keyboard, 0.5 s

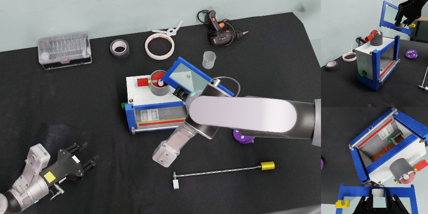R 66 880 416, -10 85 51, -82 -36 44, 22. L -192 995 326, 68 31 66, 70 0 -72, 35. Camera 1110, 0 91 41, 100 0 0

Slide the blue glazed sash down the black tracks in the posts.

R> a34 r1 s27 i8 q14 l12 x22
